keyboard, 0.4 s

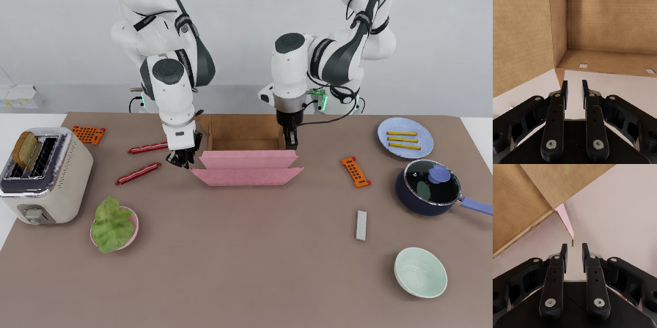R -167 778 558, -1 100 0, -56 -1 -83, 22. L 146 752 596, 12 98 -14, -5 14 99, 22. Camera 900, 1 81 58, 100 -2 0

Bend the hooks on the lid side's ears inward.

R> x1 L> d24 f5 s17 i2 q15 j4 x1
